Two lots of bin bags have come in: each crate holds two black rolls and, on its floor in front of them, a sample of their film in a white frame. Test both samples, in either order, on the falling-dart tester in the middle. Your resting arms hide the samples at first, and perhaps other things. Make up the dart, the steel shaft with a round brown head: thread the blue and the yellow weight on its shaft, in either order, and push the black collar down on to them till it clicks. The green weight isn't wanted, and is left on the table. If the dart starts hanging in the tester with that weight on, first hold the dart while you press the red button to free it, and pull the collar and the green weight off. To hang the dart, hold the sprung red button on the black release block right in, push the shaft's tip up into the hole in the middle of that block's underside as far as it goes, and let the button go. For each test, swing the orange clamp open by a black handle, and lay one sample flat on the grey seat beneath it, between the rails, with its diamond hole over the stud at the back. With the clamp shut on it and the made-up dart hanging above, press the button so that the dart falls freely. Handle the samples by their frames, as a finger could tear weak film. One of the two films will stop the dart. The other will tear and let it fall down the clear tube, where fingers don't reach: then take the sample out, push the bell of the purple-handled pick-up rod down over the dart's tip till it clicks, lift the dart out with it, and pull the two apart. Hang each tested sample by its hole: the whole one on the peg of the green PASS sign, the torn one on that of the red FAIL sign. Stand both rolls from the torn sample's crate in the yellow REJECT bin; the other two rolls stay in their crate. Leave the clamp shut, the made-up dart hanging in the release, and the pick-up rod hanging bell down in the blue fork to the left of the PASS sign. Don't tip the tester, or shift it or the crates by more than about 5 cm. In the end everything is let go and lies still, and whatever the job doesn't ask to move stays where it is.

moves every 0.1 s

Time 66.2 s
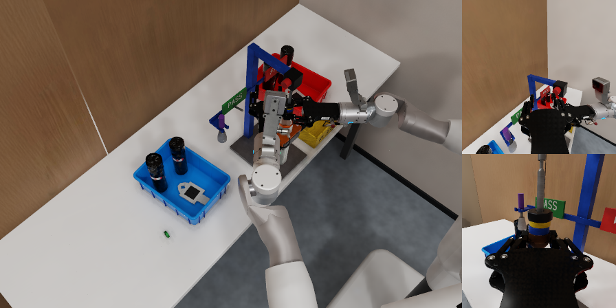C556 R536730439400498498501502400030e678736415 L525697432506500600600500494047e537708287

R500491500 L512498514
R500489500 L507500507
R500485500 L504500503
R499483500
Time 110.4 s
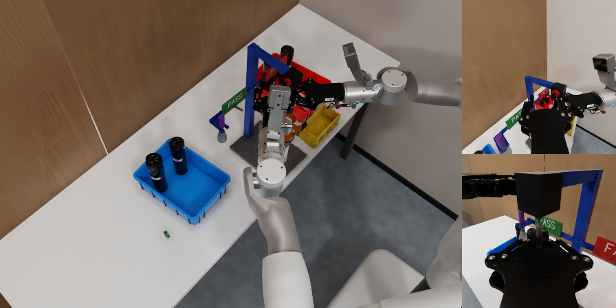C556 R535713439400509499501499400008e681713439 L527697435506500600600500494048e532700289

R499479500 L502498500
R500483500 L502498500
R500490500 L502498500
R500492500 L502498500
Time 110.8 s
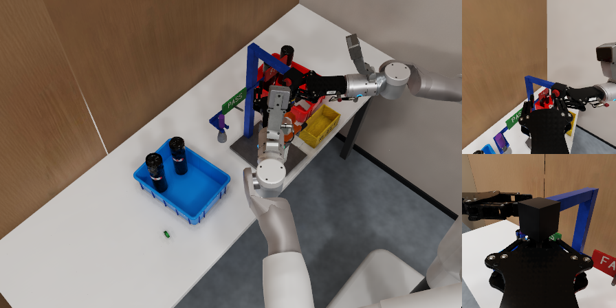C556 R534707439400508499501500400008e681711440 L527697435506500600600499494048e532700289

R500497500 L502498500
R500498500 L502498501
R500498500 L497499496
R500498500 L494499493
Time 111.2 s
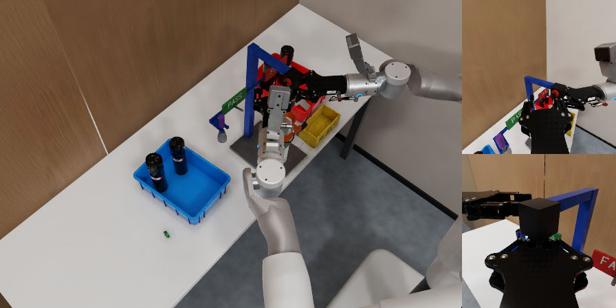C556 R534707439400509499501500400008e681711440 L527697435507500600600499493048e532700288

R500498500 L491500491
R500498500 L493500494
R500498500 L494500495
R500498500 L493500495
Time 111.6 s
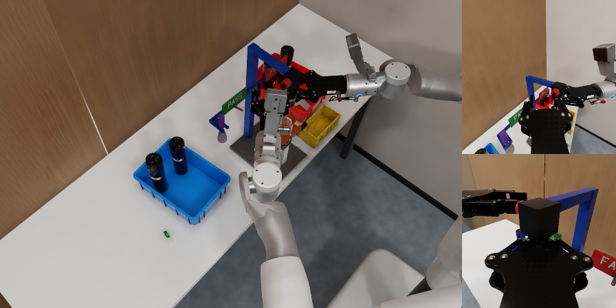C556 R534707439400509499501500400008e681711440 L526696432508499600600500492048e532700286

R500498500 L491501494
R500498500 L490501494
R500498500 L490502493
R500498500 L491502495
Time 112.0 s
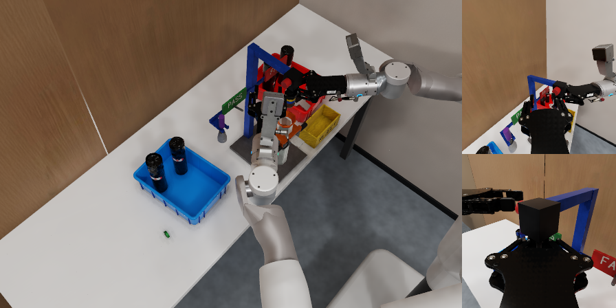C556 R534707439400509499501500400008e681711440 L524696430508499600600500492048e532699285

R500498500 L493502498
R500498500 L495501499
R500498500 L495501499
R500498500 L495501499
L495501499
L496500499
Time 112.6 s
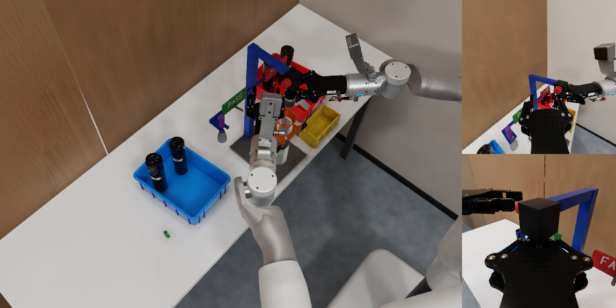C556 R535707439400509499501500400008e681711440 L523697430507500600600499493048e532699284

L498500499
hold
hold
hold
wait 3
